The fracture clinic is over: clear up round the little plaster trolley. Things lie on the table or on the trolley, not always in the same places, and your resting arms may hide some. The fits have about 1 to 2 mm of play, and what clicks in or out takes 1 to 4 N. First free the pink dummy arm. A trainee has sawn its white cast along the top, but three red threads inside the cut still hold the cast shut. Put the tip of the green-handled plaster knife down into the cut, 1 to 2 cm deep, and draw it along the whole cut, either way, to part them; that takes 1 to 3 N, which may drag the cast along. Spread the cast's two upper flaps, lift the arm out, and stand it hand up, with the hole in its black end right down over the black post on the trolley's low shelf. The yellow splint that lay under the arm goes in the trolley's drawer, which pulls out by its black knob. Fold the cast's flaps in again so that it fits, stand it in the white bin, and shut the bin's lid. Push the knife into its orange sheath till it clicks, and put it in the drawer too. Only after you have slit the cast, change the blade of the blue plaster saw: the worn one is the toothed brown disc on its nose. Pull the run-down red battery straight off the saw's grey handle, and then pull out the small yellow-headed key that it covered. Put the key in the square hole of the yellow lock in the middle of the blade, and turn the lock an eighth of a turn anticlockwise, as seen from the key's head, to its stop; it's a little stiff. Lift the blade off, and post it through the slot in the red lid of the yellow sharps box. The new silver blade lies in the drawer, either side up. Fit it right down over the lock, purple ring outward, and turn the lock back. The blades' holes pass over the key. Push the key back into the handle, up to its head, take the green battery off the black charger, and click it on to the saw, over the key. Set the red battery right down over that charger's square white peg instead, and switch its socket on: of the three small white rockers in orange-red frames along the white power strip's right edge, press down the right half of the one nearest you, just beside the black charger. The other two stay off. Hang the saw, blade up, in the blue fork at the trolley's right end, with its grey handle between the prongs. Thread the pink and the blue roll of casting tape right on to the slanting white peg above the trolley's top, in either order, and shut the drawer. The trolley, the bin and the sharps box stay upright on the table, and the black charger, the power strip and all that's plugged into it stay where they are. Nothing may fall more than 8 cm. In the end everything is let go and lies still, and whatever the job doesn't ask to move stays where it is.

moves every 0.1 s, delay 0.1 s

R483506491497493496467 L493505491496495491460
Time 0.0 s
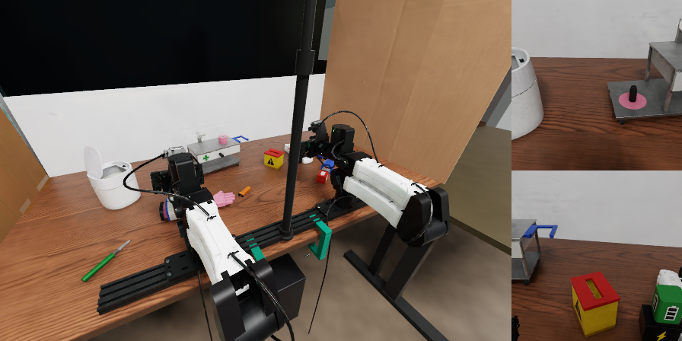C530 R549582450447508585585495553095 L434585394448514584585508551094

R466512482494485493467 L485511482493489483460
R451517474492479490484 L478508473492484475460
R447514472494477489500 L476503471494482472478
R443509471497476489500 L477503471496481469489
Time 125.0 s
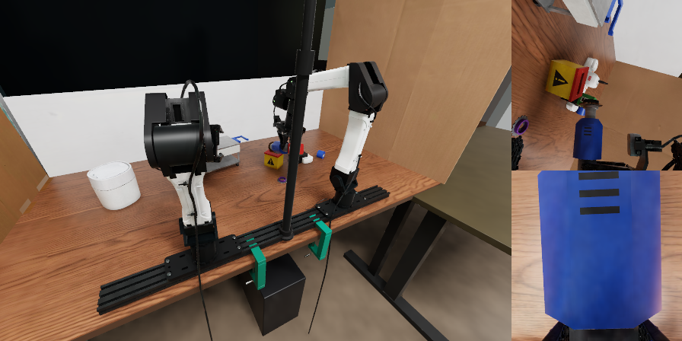C530 R530589446489599497589511544034 L472579434542537583500408540080

R417470481490458517490 L528507511494504487500
R429471482491464516490 L516507508495501493500
R440473484492470515490 L507500504498499496500
R463477488496481513490 L500493503
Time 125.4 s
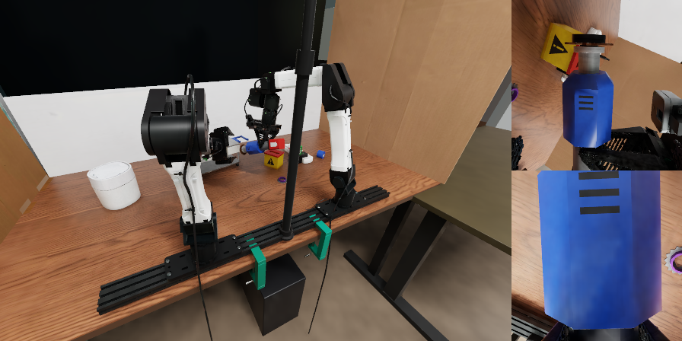C530 R508586442486597479564525572034 L481582436552535578491412546080

R476480492498489511490 L500494502
R486480494500494509490 L500495501
R488481495500497508490 L500495501
R489482494499497508490 L500495501
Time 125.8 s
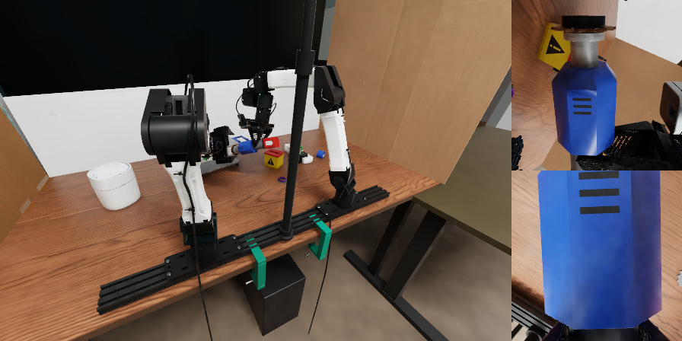C530 R503585441485596475555529578034 L481582437551534579489412546080

R489483494499498508490 L500495501
R490485494499498507490 L500495501
R494489495500499505490 L500495501
R497492497500499503490 L500495500
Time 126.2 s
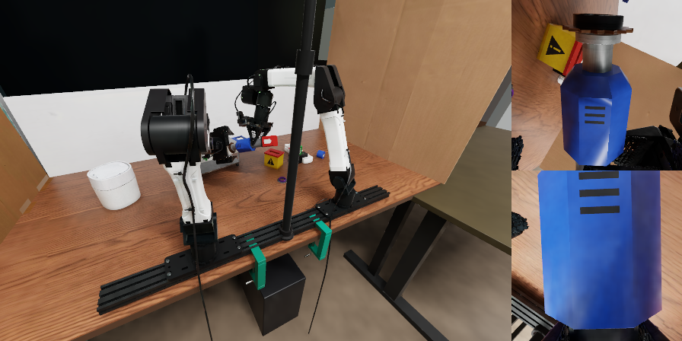C530 R500582440481595474553532579034 L481582437551535579488412546080

R500494499 L500495500
R500495500 L500495500
R500496500 L500496501
R501497500 L500498501
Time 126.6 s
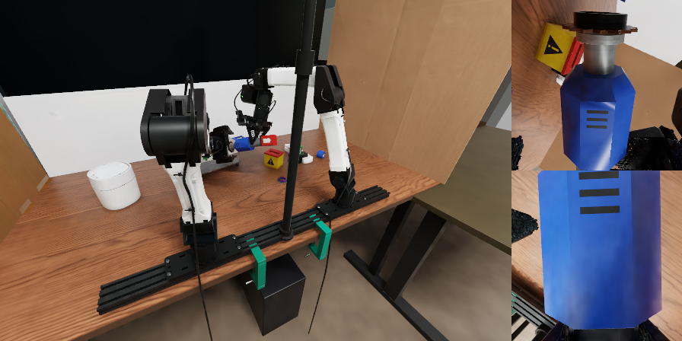C530 R500581439480594473552533579034 L481581437551534579488412546080

R501497500
R501497500
R501497500 L500498501
R501497500
R501498501
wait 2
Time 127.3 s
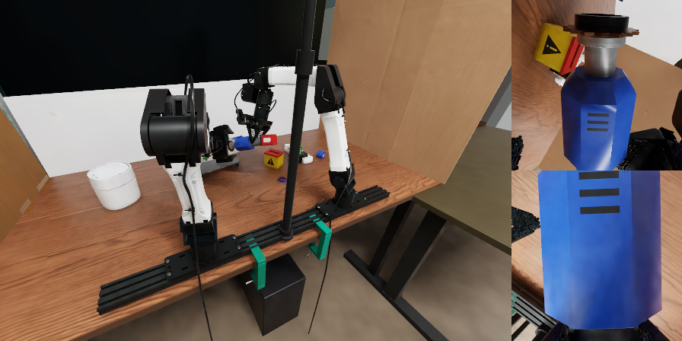C530 R500580439479594474551533579034 L481581437551534579488411545080

hold
L507504509
L513508519
L515514525
L512522524495497500500
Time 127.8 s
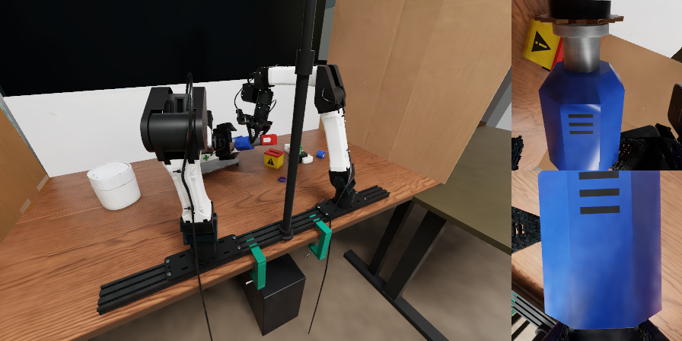C530 R500580439479594474551533579034 L484579441553531579490410542080

L509520521495497500500
L507517520497497500500
L503513513497497499500
L500512507496497499500
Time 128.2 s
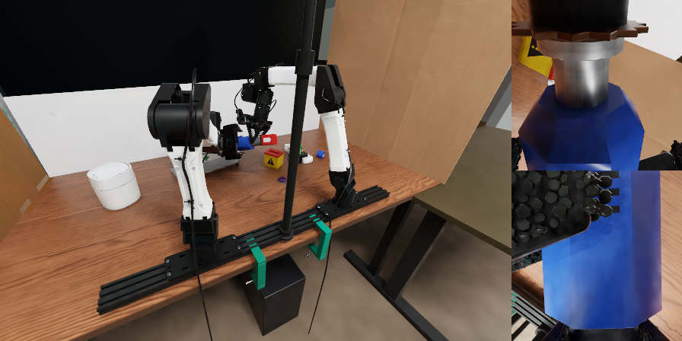C530 R500580439479594474551533579034 L488583447552532579490410542080

L498510503496498499500
L498510502497498500500
L499511501497499500500
L499512501497499500500
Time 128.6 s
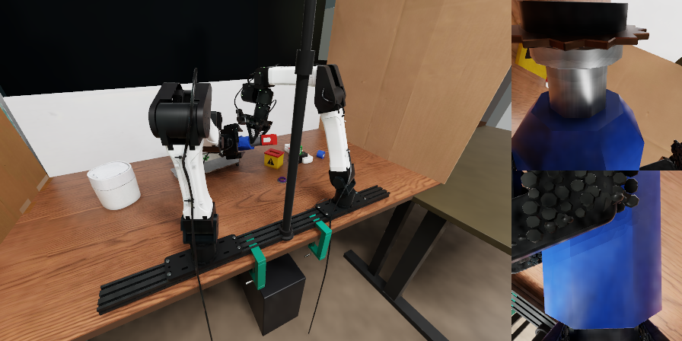C530 R500580439479594474551533579034 L488583448551532580490410543080

L499510500497499500500
L500506500
L500503499
L500503499
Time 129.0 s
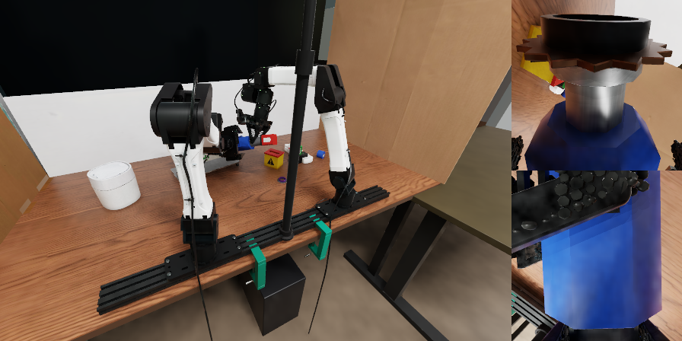C530 R500580439479594474551533579034 L488585449551533580489411544080

L500503499
L500503499
L500502499
L500502499
L500502499
L500502499
hold
L500502499
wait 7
L500501499500500500462
L500501499500500500462
L500501500500500500482
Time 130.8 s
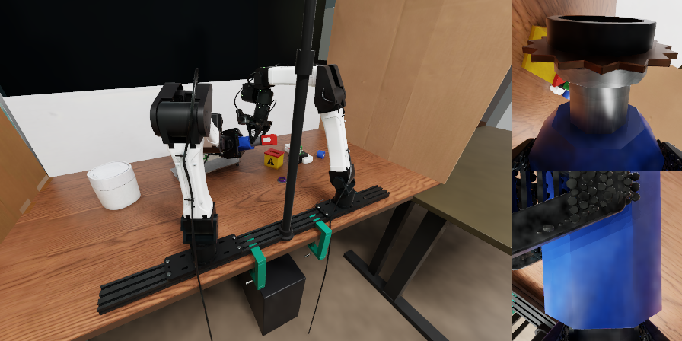C530 R500580439479594474551533579034 L488585448550534579489411545057

L500500500500500500489
L500500500500500500489
L500500500500500500489
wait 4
R500501499500500500540
R500501499500500500540
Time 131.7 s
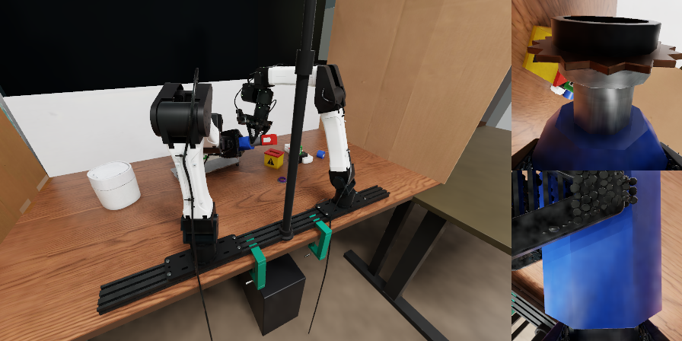C530 R500580439479594474551533579042 L488586448550535579489412546054

R501501499500500499525 L500496501
R502503500 L501484504505501499490
R501504501 L502482504506502499490
R501504501 L502482504506502499490
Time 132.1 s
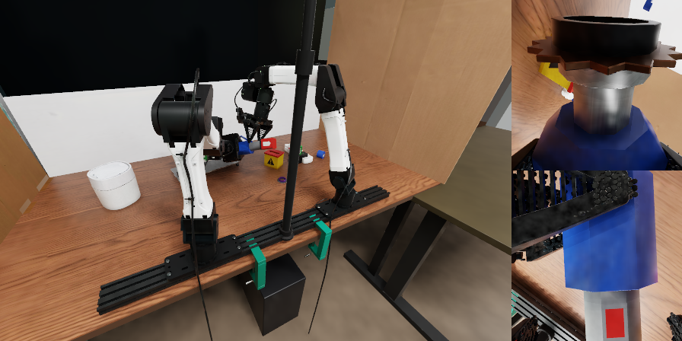C530 R500579439478594474551533579073 L488590447549538578489414549054

R501504500 L502484503505502499490
R510493502504504507500 L502486502504502499490
R519482503509508515500 L502487502504501500490
R529473496515511522500 L502487502503501500490
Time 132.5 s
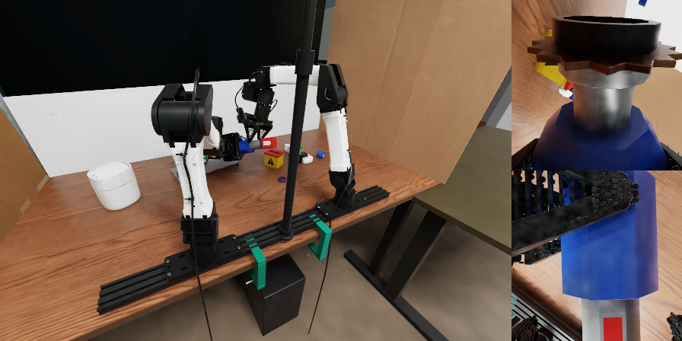C530 R500579439474594478550533580074 L488589448550537578489413548054

R534470492517514526500 L500489502503500500490
R535482484516516526500 L500492502
R534494482514517525500
R534502481512517524489
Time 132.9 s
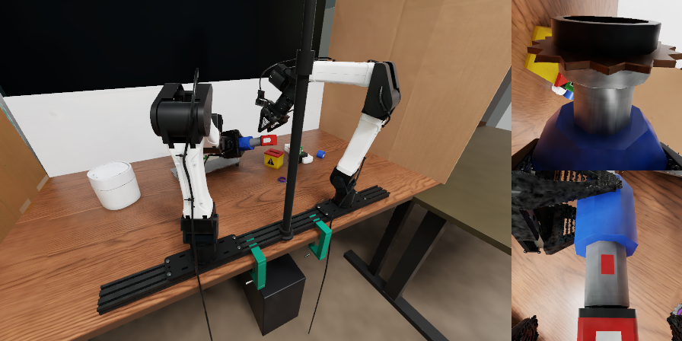C530 R510567436441581506548528583074 L488586448550534579489412545054

R534504483511518524489
R533505486510518525494
R532506489509517526500
R526509493505515522500 L500491501500500500490
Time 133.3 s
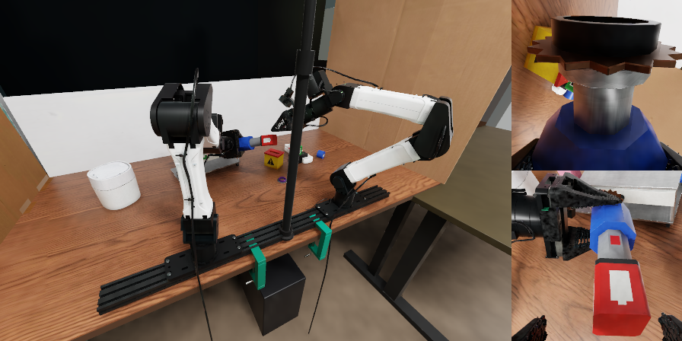C530 R521562428420552529548528583064 L488586448550534579489412545054

R521510497502512518500 L500482502500501499490
R512512503498509509500 L500482502
R506513506495507503500 L501486501
R492515512495505500500 L501496499
